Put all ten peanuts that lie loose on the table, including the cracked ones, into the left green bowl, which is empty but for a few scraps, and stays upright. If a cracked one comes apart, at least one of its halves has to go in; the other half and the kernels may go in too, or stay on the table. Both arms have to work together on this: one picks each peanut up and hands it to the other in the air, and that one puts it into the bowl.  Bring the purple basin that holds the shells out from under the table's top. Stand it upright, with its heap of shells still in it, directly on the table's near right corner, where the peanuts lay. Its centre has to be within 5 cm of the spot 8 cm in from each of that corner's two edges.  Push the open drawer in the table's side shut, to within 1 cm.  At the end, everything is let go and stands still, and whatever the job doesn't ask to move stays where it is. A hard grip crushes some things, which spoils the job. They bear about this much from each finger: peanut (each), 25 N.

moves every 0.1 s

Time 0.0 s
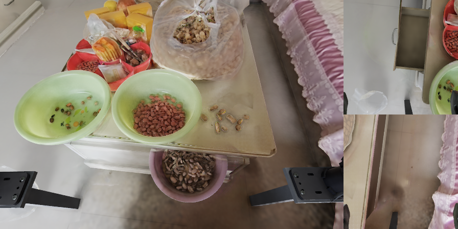C558 R608534339498589546600501503098 L375533335498588548600501502098

R490508496499499500495 L503501508503504500495
R480516493498497499495 L507502516505508500495
R471523489497496499494 L511504523508513500494
R469521488499496498494 L514503527510515500494
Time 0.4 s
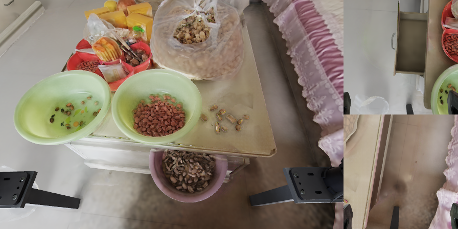C558 R600541337496591541600501509092 L376535339501586551600501497091

R470519488500498498494 L517503529511517500494
R471519489500498498494 L518501529512518500494
R471520490499498498494 L518500529512518500494
R472520491498498498494 L519500528512518501494
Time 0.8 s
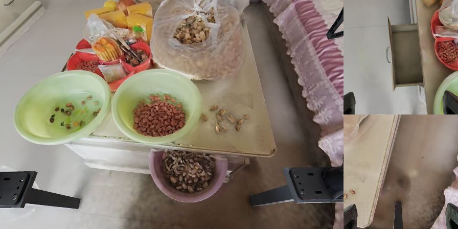C558 R589549332495593536599499517083 L380536346508581558598502482083

R471521491498498498494 L520500527513519501494
R471521490498497498494 L520501525513519501494
R471521490497497498494 L520500524513518501494
R471521490497497498494 L521498523514518501494
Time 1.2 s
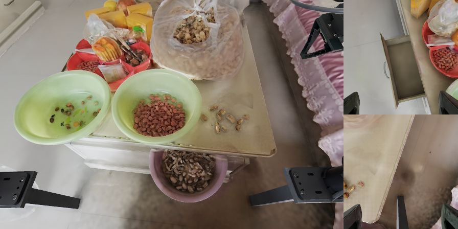C558 R578557328494595530597498525074 L384539352517575564594506468075

R471522491496496497494 L522498522515518501494
R471526491495496497494 L522498520515518502494
R471528491494495496494 L522497518515518502494
R470528490494494497494 L523494516516518502494
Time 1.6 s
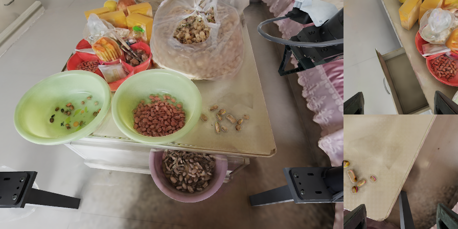C558 R568566324495597523594497534066 L389541357526569568588512455066

R470527490494494497494 L522494515516518502494
R470528491494493497494 L523494512516518502494
R470529490493492497494 L523492511517518503494
R471529490492492497494 L524492509517518503500
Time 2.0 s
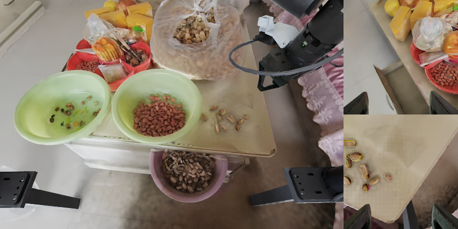C558 R558575320497599516590495544057 L394543361534562570581519444058

R471531489491491497494 L524491507518518503500
R472533488491490497494 L524491506518518503500
R473535487490489497494 L524490504518517503500
R478538488491490498494 L524489503519517503500
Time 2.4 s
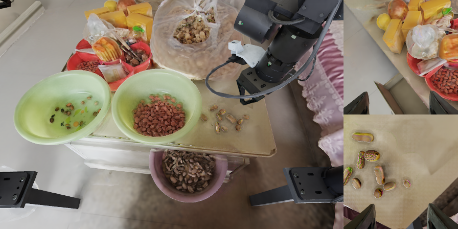C558 R549586318501600507584496554048 L399545363543555572571529436058

R481540490491490498494 L524490501519517503500
R485541491492490499494 L523490500519517502500
R489528494494493500494 L526490498521519503500
R493514495496495501494 L528491496523521504500
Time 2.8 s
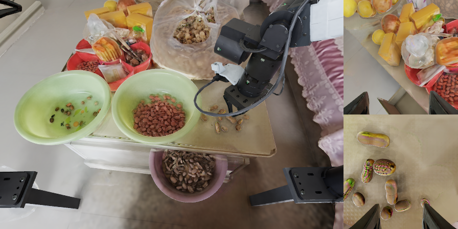C558 R545597316502600501580498560040 L404548363552546572561540431058

R496503496498497501494 L531492492525522505500
R498501496498498500494 L531491490526522505500
R500501495498498499494 L530491487527522505500
R500501494498498499500 L529490485528522505500
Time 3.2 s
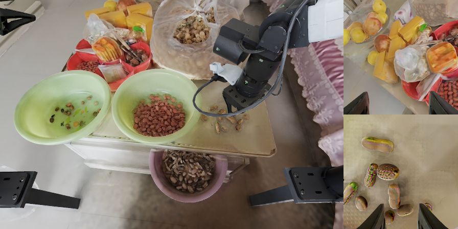C558 R544597316501600501580499561032 L411550361562537569547553429058

R501501495 L529491482528522505500
R502501496 L529491480529522505500
R502501497 L527491477529521505500
R502501498 L526492474529521505500
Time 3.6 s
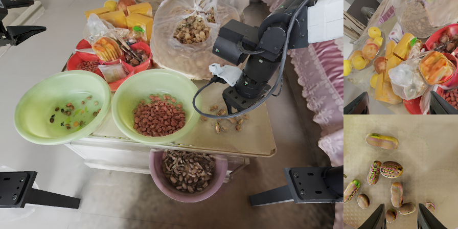C558 R544597315501600500579499562031 L418553355574525563529572437058

R502500498 L525493471529521504500
L525494469529521504500
L524496467529520504500
L522497465530520504500
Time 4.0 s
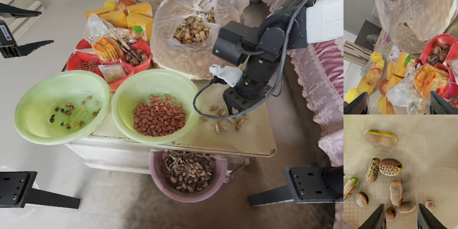C558 R544598315502600499579499562031 L425556347583515553516585450058

L521497463530519504500
L519498461530519504500
L518498461529518504500
L515498464526516503500
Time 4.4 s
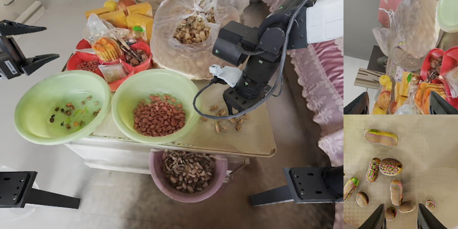C558 R544598315502600499578499562031 L430559336591507542506595470058

L512498468523514503500
L510497473520512502500
L508498477516510502500
L507499480513508501500
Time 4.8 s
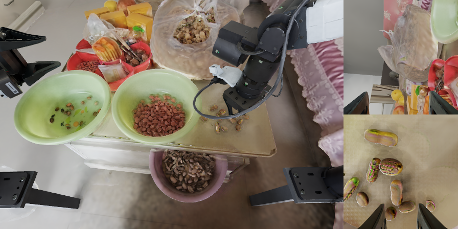C558 R544598315502600499578499562031 L432560330594503534502599487058

L506500483510507501500
L505501485508506501500
L505501486507506501500
L505502486506506500500
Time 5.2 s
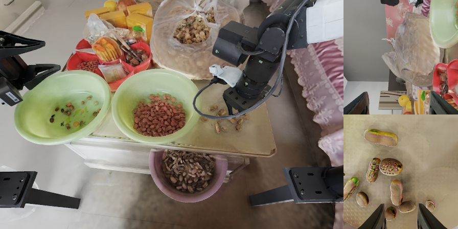C558 R544598315502600499578499562031 L433560326595501530500600495058

L505503486505505500500
L504503490503504500500
L503502493501503500500
L502501496
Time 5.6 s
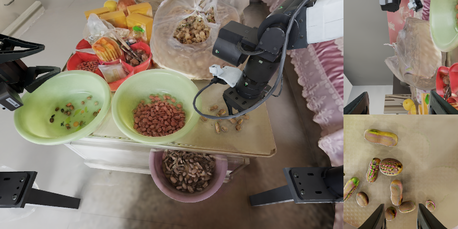C558 R544598315502600499578499562031 L433560324596500528500600500058

L502502496
L502503496
L502503497
L502503497
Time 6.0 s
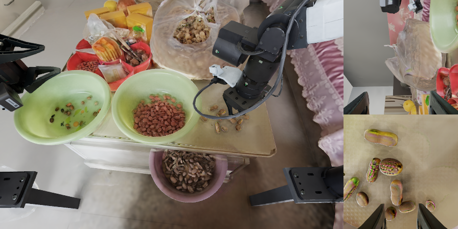C558 R544598315502600499578499562031 L434560324596500527500600500058

L501502498
L500501499
L500501499
hold
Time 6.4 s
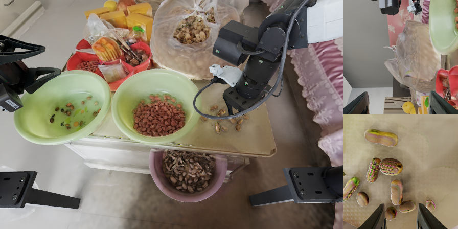C558 R544597315502600499578499562031 L434560323597500526500600499058

hold
hold
hold
R498505500
R495509499500498500500
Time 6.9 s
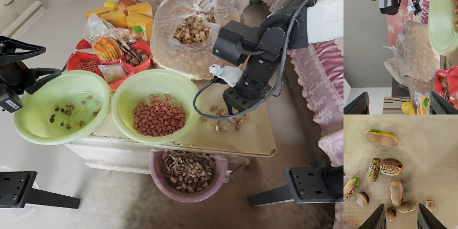C558 R544598315501600500578499562031 L434561323597500526500600498058

R496514499
R497517500
R499518501
R499518501
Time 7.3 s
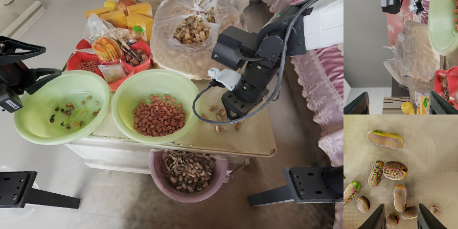C558 R544600314500600500578499563031 L434561323597500526500600498058

R498517501
R499516501
R499514501
R500512501
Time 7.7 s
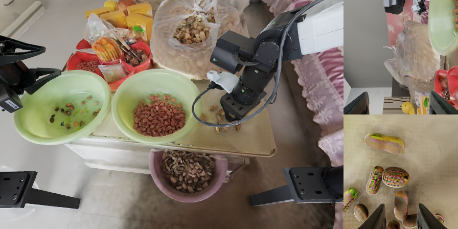C558 R543602315500600501578500563031 L434561323597500526500600499058

R500511500
R500510500
R501509500498500498495
R501509499498500498495
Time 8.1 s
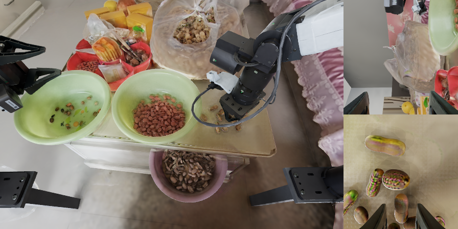C558 R543603315500600501578500563029 L434561323597500526500600499058

R501509499498500498494
R501507500498500498494
R501504500499500499494
R500501500500500500494
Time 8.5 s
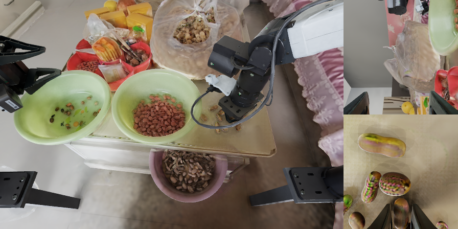C558 R543605314502600499578499563019 L434561323597500526500600498058

R500499501500500500494
R500499501500500500494
hold
hold
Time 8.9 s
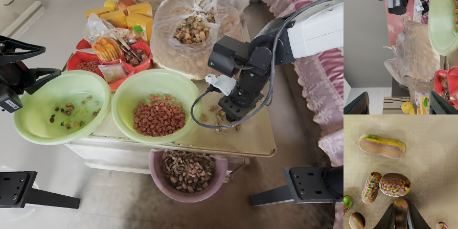C558 R543605315502600499578499563013 L434561323597500526500600498058

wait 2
R500492500
R500485500
R499467500
R498450502
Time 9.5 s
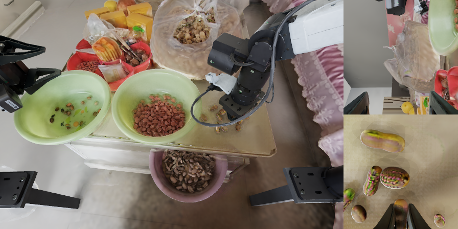C558 R543601315503600498577499563013 L434561323597500526500600498058

R498455501
R501469499
R506487495
R506494496
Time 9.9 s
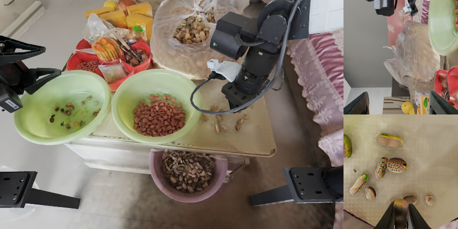C558 R543593315502600499577499563013 L434561323597500526500600498058

R502494498
R501494499
R500495500
R499495501
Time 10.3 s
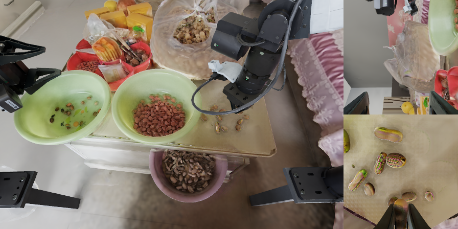C558 R543593314503600498577499563013 L434561323597500526500600498058

R499496501
R499498501
hold
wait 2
R496486502501499503500
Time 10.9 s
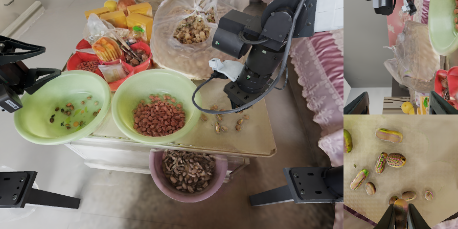C558 R543592314502600499577499563013 L434561323597500526500600498058

R492473502502498505500
R483463505503495510500
R475460505504492514500
R476468503503491513500
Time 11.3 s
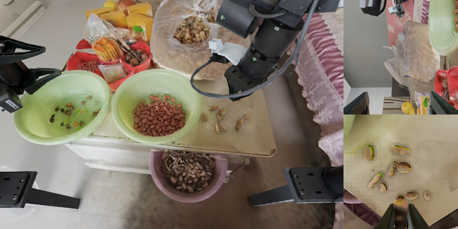C558 R538581317491600504575504566013 L434561323597500526500600498058

R471475503503490514500
R465478503503489515500
R465481503503489515500
R458481506505489517500
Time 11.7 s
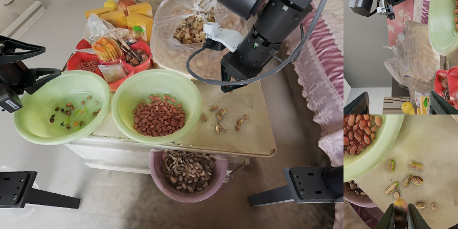C558 R530574318479598505568511572013 L434561323597500526500600498058

R453483508506488519500
R456485508505490518500
R452486510506489519500
R449488511506488520500
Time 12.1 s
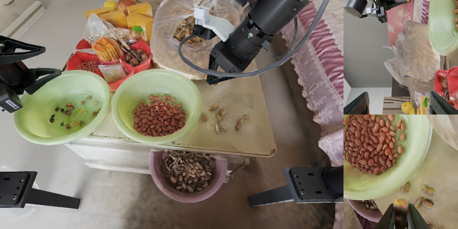C558 R522570320465593508561516578013 L434561323597500526500600498058

R452491510505489517500
R449493510505488519500
R445492510506488520500
R451493509506489518500
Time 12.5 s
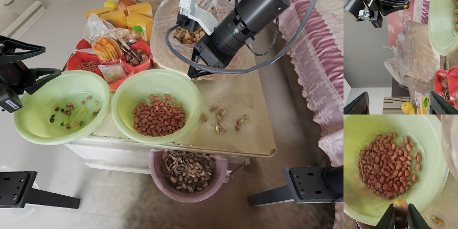C558 R509567322449585508549522585013 L434561323597500526500600498058

R448492509507488520500
R445491510507487522500
R452491509506489519500
R449492507507488521500
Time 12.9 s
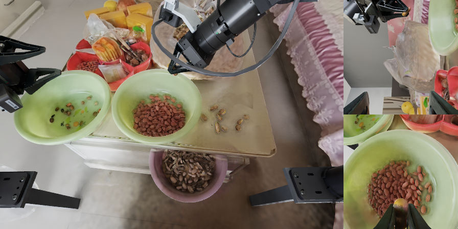C558 R499566324437577506539524589013 L434561323597500526500600498058

R446491507508487523500
R454492506507489520500
R452494505507488521500
R449494505507487522500
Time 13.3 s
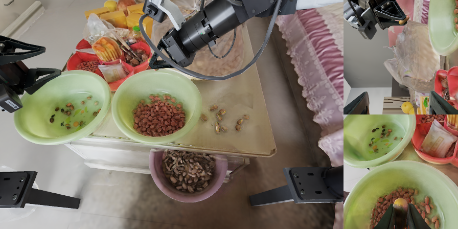C558 R488564326425565504527525593013 L434561323597500526500600498058

R444495504508485525500
R442495503509484527500
R442489502511483529500
R443483501512483531500
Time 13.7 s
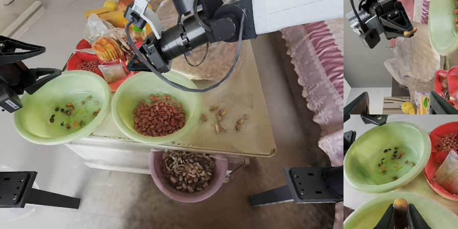C558 R472566328412548496509524597013 L434561323597500526500600498058

R445480500512483532500
R448480498512483532500
R451482496512483532500
R456484493511484530500
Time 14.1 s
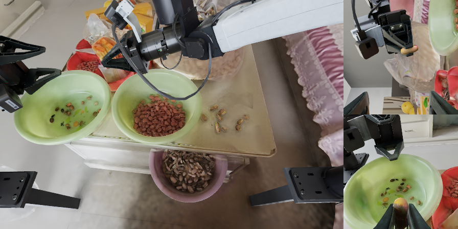C558 R459565329405528488492516598013 L434561323597500526500600498058

R468486492509487524500
R474487491506490518500
R478488491505493514500
R479491492504494512500
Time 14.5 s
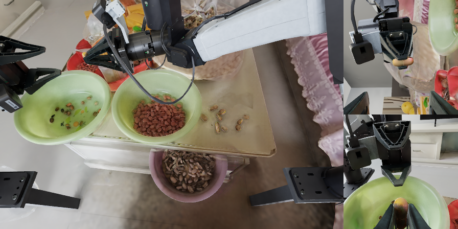C558 R450560328403510480480507598013 L434561323597500526500600498058

R482499492503495509500
R484506493501496506500
R486509495501497505500
R487508495501497504500
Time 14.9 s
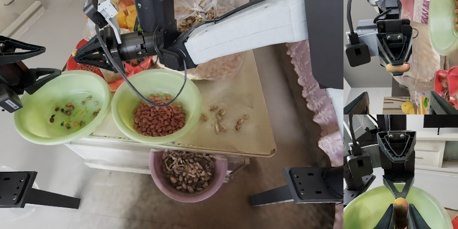C558 R446559327403506477478504597013 L434561323597500526500600498058

R487507495501497504500
R487507495501497504500
R490508495500498504500
R493510496500498503500
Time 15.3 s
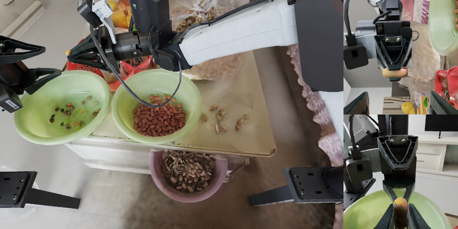C558 R443559326403504476476502597013 L434561323597500526500600498058

R495511497
R496510498
R496510498
R496510498
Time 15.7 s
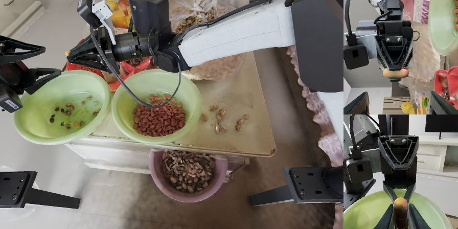C558 R443559326403503476476502597013 L434561323597500526500600498058

R497510498
R498505497
R499499498
R500496499
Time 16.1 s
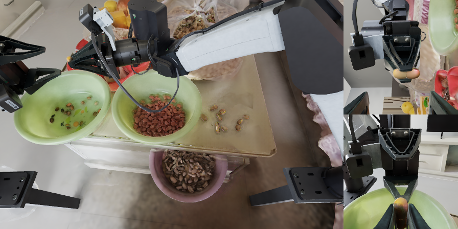C558 R442562325403502475475502597013 L434561323597500526500600498058

R500497500
hold
hold
hold
L505502502
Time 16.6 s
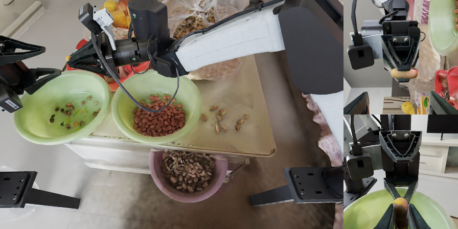C558 R442561325403502475475502597013 L434561323597500526500600499058

L510503503
L515505503
L515506506
L510504507
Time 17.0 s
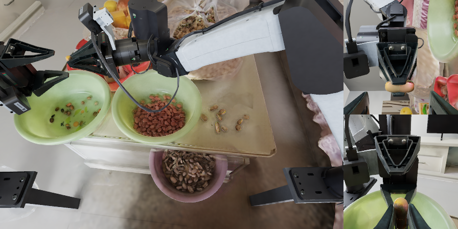C558 R442561325403502475475502597013 L438562322597501523500600498058

L508501508
L508499508
L509498507
L509498508
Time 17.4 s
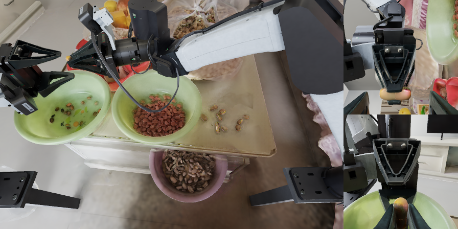C558 R442561325403502475475502597013 L441563323597501524500600497058

L507497508
L508496509
L508496509
L508496509
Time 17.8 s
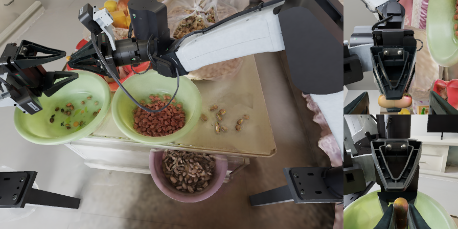C558 R442562325403502475475502597013 L443563323597501524500600497057

L505496508
L503496507
L502495506
L502495506
